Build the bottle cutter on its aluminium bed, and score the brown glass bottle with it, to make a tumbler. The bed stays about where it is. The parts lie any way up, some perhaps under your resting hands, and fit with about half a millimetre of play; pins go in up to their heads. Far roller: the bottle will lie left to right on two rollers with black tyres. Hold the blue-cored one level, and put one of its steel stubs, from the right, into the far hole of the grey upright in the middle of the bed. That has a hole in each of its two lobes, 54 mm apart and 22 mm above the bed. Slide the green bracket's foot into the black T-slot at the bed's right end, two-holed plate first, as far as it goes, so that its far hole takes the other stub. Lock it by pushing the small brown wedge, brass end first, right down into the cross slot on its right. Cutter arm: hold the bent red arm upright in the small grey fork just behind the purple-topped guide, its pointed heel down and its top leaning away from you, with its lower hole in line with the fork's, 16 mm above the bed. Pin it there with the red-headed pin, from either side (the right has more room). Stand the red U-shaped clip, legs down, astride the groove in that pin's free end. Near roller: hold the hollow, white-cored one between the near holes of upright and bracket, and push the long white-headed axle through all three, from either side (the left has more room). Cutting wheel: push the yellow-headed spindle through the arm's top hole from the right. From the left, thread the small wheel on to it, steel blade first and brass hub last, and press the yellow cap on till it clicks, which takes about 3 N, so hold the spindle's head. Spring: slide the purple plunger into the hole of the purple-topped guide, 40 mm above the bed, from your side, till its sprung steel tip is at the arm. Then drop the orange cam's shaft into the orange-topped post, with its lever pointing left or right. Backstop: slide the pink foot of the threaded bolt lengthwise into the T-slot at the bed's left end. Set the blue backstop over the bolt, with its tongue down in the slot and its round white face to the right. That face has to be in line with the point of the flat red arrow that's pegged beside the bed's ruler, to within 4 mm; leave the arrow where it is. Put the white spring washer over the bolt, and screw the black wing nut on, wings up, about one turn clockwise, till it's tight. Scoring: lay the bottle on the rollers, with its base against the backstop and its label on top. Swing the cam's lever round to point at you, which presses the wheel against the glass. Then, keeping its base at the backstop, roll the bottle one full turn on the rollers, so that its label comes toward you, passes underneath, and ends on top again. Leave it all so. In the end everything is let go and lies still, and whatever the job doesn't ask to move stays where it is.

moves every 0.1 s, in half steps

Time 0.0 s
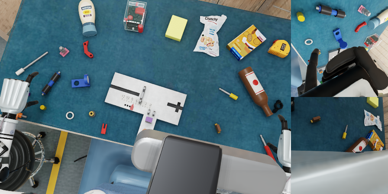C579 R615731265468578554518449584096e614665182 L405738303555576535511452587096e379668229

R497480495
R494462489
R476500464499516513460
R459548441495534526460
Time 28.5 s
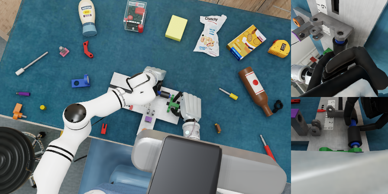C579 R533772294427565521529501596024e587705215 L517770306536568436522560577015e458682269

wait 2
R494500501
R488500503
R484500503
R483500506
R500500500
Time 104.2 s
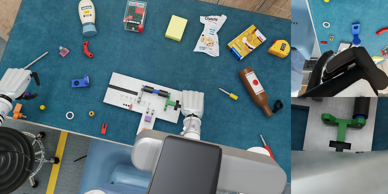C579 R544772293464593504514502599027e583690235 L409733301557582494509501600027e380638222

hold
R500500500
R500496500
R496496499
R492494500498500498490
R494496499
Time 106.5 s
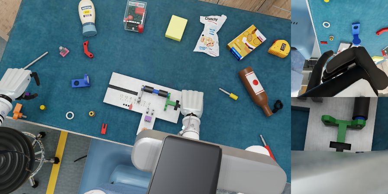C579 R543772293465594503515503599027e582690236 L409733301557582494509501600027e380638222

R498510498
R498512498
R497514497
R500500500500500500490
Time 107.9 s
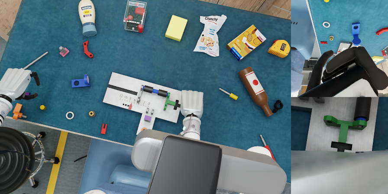C579 R543771293464593503513502599027e584690235 L409733301557582494509501600027e380638222

R512502497
R512504499
R514504499
R514504499
R512504499
R512504499
R514504499
R514504499
R512504499
R512504499
R514504499
R514504499
R512504499
R512504499
R514504499
R514504499
R512504499
R512504499
R514504499
R514504499
R512502499
R512504499
R514504499
R514504499
R514506499498502498490
R516508499
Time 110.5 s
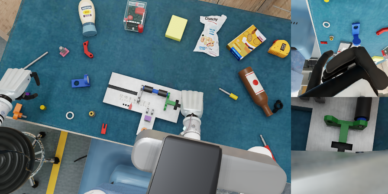C579 R543772293464593502513502599027e584689235 L409733301557582494509501600027e380638222

R518510498497504497490
R518512498497504497490
R518512498497504497490
R518512498
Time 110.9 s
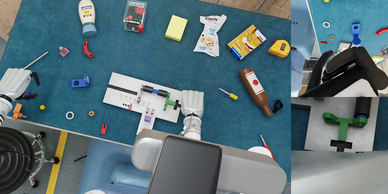C579 R544772293464593502513503599027e584690235 L409733301557582494509501600027e380638222

R518514496
R519516492497504497490
R500500500500500500490
hold
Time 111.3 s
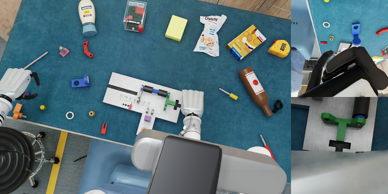C579 R543772293464593503513502599027e584690235 L409733301557582494509501600027e380638222

hold
R506502501
R506502501
R512500497
R515496495497504497490
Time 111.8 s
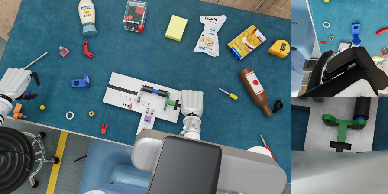C579 R543772293464593502513503599027e584689235 L409733301557582494509501600027e380638222

R519496492497504497490
R516498497
R515500501
R515502501
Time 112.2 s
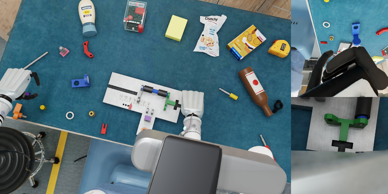C579 R544772292464593501513504599027e584689235 L409733301557582494509501600027e380638222

R515502501
R515502501
R514502499
R514502499
R510502500
R510502500
R508502500
R508502500
R508502500
R508502500
R508502500
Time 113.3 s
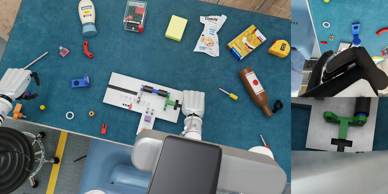C579 R545772293465593502514504599027e584689235 L409733301557582494509501600027e380638222

R506502499
R504500499
hold
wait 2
R502480500
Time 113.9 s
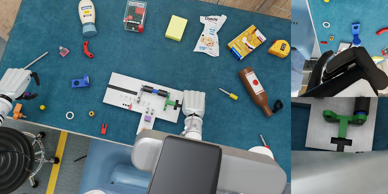C579 R545771292465594501514504599027e585688235 L409733301557582494509501600027e380638222

R502460500
R491452506508508519490
R483458508512516536490
R477480505513520542490
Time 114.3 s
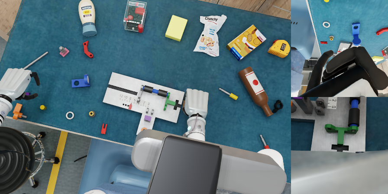C579 R543763293451586510522501598027e588687233 L409733301557582494509501600027e380638222

R469492509514520546490
R476504501508512527490
R494504499501504506490
hold
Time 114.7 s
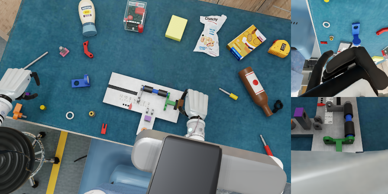C579 R540763294439577518529501596027e589692229 L409733301557582494509501600027e380638222

hold
hold
R492500502497498488490
R488502503495498477490
R480502502495498475490
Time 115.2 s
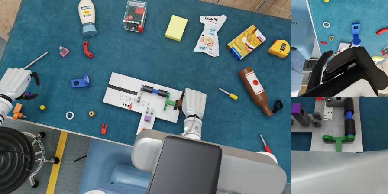C579 R539764294448584515528500596027e585692232 L409733301557582494509501600027e380638222

R482504502494500473490
R482504502494500473490
R480504502494500473490
R486508503497500484490
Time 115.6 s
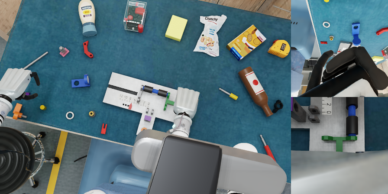C579 R536765295465593511527499596027e574694238 L409733301557582494509501600027e380638222

R492510502
R500514500
R498514498
R500510498
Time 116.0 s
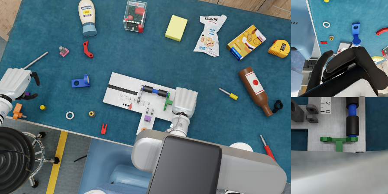C579 R536767295466593511527498596027e572695238 L409733301557582494509501600027e380638222

R500504498
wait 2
R498504498
R498508498
R500510498
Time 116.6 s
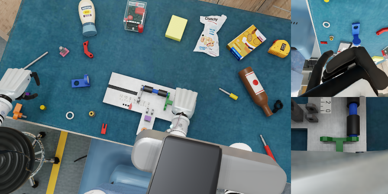C579 R536767295466593511527498596027e572695238 L409733301557582494509501600027e380638222

R500510498
R500510498
R500510500
R500510500
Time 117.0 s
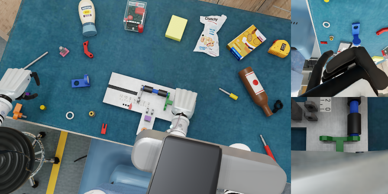C579 R536769295466593511527498596027e572696237 L409733301557582494509501600027e380638222

R500508500e493494508
R498510498e491492508
R500508500
R500508500
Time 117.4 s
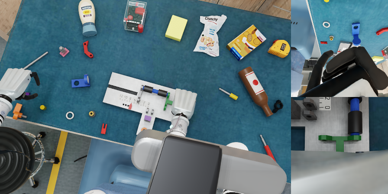C579 R536771295466593511527498596027e571695238 L409733301557582494509501600027e380638222

R500508500
R500500500
hold
hold
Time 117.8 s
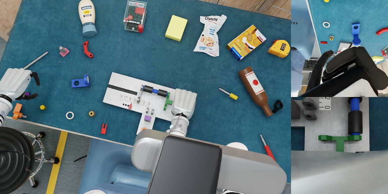C579 R536771295466593511527498596027e571695238 L409733301557582494509501600027e380638222

hold
hold
R500502500500500500519
R500502500500500500519
R500500500500500500516
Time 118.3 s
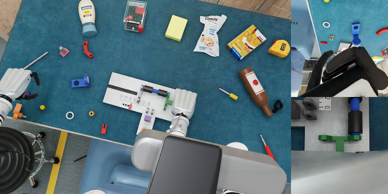C579 R536771295466593511527498596035e571695238 L409733301557582494509501600027e380638222

R500500500500500500506
hold
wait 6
R500474500
R500448500
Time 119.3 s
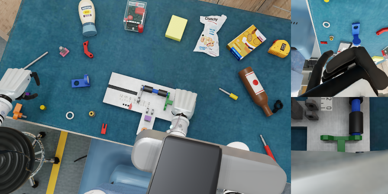C579 R536768294466594511527499596036e573692239 L409733301557582494509501600027e380638222

R503416497501482506508
R508402488500462510508
R523410473499446515506
R528426461497436515500
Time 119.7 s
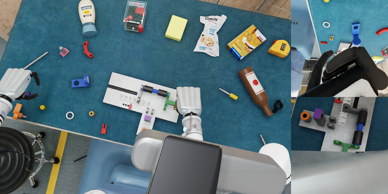C579 R536750291456590499498500600041e591675235 L409733301557582494509501600028e380638222

R540456446498436511500
R542472440501436506500
R545494433515446483500
R548500438533458464500
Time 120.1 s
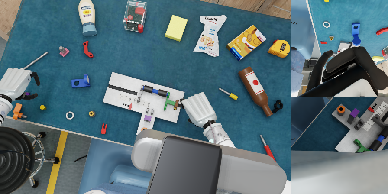C579 R543745280463592489457493590041e609661216 L409733301557582494509501600028e380638222

R530500438539462465500
R530500440539462465500
R532502442539462465500
R535504443541464464500
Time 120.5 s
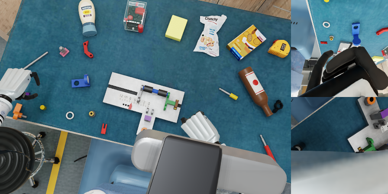C579 R548744268487599511431483570041e613662203 L409733301557582494509501600028e380638222

R534504439541464464500
R534504439541462464500
R536504437541462464500
R537506433539462465500
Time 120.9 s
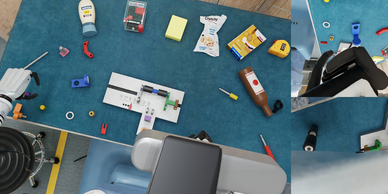C579 R554744256505592540411486543041e614663197 L409733301557582494509501600028e380638222

R538512428538464465500
R539518426536466468500
R527532447526474476500
R514544470517482484500
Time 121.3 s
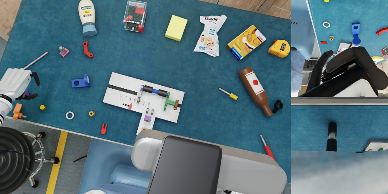C579 R561749245512578561402499520041e614667193 L409733301557582494509501600028e380638222

R504528489509492494500
R499512494
R498500498
hold
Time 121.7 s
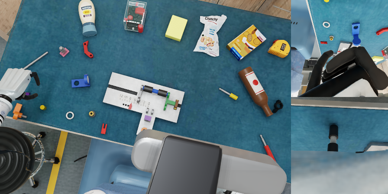C579 R561751244512576563402500518041e614670193 L409733301557582494509501600028e380638222

hold
R511498512
R522496528
R526504537
R526514533
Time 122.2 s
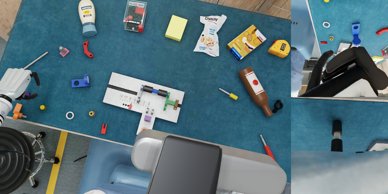C579 R565752249512577563402500518041e614670195 L409733301557582494509501600028e380638222

R515514521
R504516511
R499518504
R498520502
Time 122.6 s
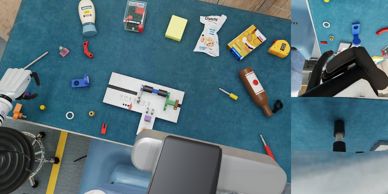C579 R566755251512576563402500518041e613674196 L409733301557582494509501600028e380638222

R498516502
R500514500
R500514500
R500516498
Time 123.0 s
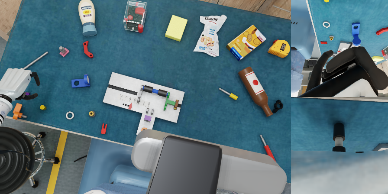C579 R566758251512576564402500518041e612677197 L409733301557582494509501600028e380638222

R500516498
R500510500500500500460
R500504500500500500460
R500500500500500500480
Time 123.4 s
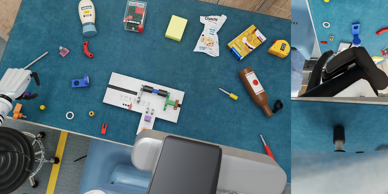C579 R566760251512576564402500518025e612678197 L409733301557582494509501600028e380638222

R500500500500500500480
R500500500500500500480
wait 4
R500472500
R500444500
R480428521483516514490
R459430539463530526490
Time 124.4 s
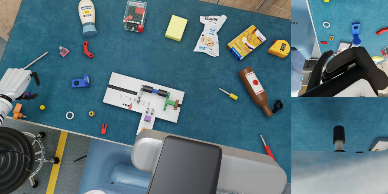C579 R564750253511583555403496526025e613669198 L409733301557582494509501600028e380638222

R440450552456534534490
R437476557454536534490
R436492553453538537490
R437492548453538537490
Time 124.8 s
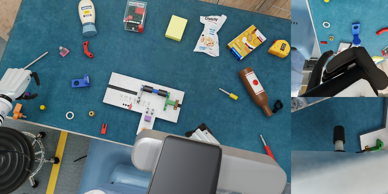C579 R552746264499597523417486555025e613661205 L409733301557582494509501600028e380638222

R440496546453536537490
R438496544451536539490
R440496544451536537490e488504537
R437494542453536537490e481502547
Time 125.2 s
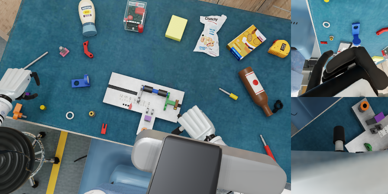C579 R542746273475596492440491580025e610661213 L409733301557582494509501600028e380638222

R437494542457538538490
R438494544459540539490
R438498546477548538490
R439500550493558532490
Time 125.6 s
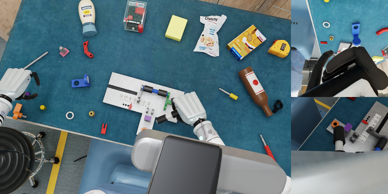C579 R531746283447583486471498596025e603667224 L409733301557582494509501600028e380638222

R432512545495564534490
R426518547497564535490
R441548537499560533490
R454574526498556529490
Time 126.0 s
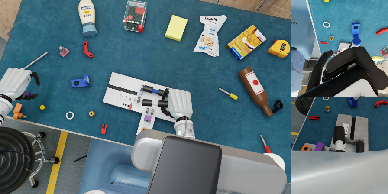C579 R520752292428569513515497599025e588691230 L409733301557582494509501600028e380638222

R476578511496536517490
R484562503498516509490
R497536503500506502490e478512503
R498520500e488498511
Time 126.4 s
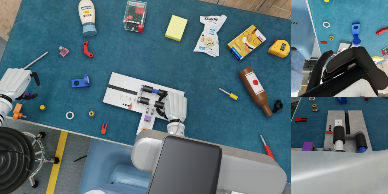C579 R518763293426564521528500596025e578702228 L409733301557582494509501600028e380638222

R498508502
R500508500
R498504498
hold
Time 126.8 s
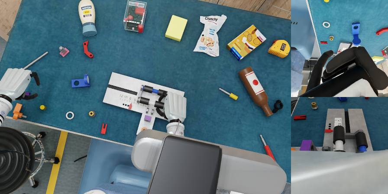C579 R518764293427565521528500596025e578702229 L409733301557582494509501600028e380638222

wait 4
R500498500500502502490
R500500500
hold
R502504500
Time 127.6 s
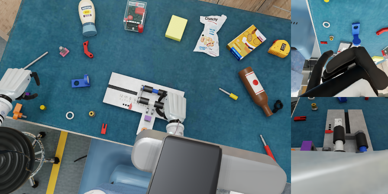C579 R517764293426564522528500596025e577702229 L409733301557582494509501600028e380638222

R502506500e492494512
R500510500e491492514
R502508502
R505508503
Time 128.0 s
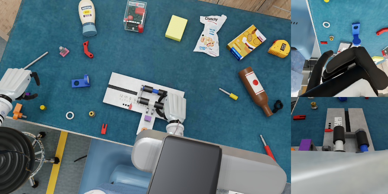C579 R518766293426564522528500596025e576701230 L409733301557582494509501600028e380638222

R500508502
R498510500
R498510500
R500510500
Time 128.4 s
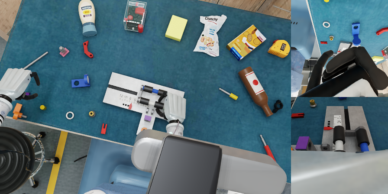C579 R518768293427564522529500596025e576702230 L409733301557582494509501600028e380638222

R500510498e490496510
R500510498e488494513
R500510500
R500504502
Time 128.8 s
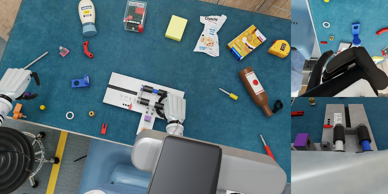C579 R518769293426564522529500596025e574701231 L409733301557582494509501600028e380638222

hold
hold
hold
L497478503
L493458506
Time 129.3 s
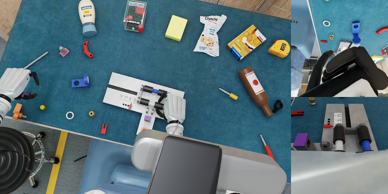C579 R518770293426564522528500596025e574701231 L408730301558581494508501600028e380637222

L465488528499492506505
L440532544497484513505
L431556552493470516500
L434560553494462518500
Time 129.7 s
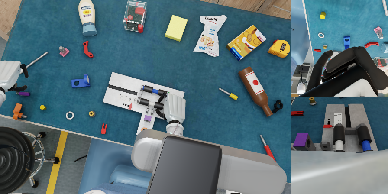C579 R518769293426564522528500596025e574701231 L396736310548588500495503600028e382639230

L440562556494454518500
L436562555492452522500
L440562554491454523500
L436562555491454524500
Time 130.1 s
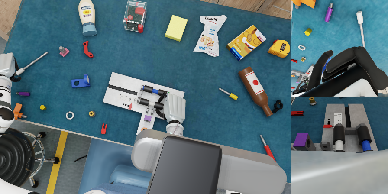C579 R518770293426564522528500596025e574701231 L382749321530595507463505593028e389649249

L440566552493456524500
L443570549494460522500
L461578535496468517500
L475580526497474513500
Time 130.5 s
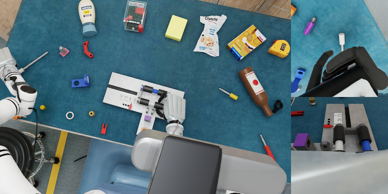C579 R518769293426564522528500596025e574701231 L371763330513599509440501580028e402666263

L492570510497486507500
L499556504
L498530500
L500510498
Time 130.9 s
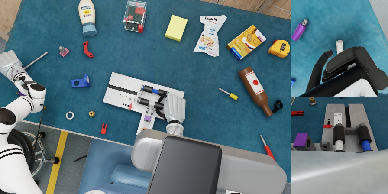C579 R518769293426564522528500596025e574701231 L371772331512599508437501578028e408678264

hold
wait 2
L498504500
L498512500
L500516498502500502500
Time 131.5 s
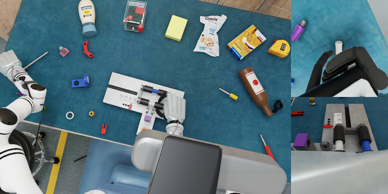C579 R518769293426564522528500596025e574701231 L371773331511599509437500578028e408679264

L500512498
L498510498
L498510498
L502514498
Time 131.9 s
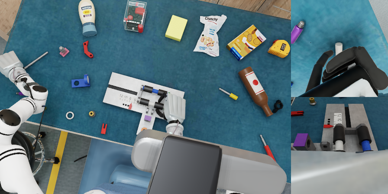C579 R518769293426564522528500596025e574701231 L371775331511599510437499577028e409681264

L500514498
L500514498
L500514498
L500510500
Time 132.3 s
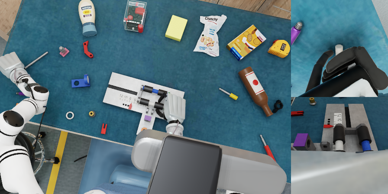C579 R518769293426564522528500596025e574701231 L371778331511599510437499577028e410684263

L500504498
hold
hold
hold
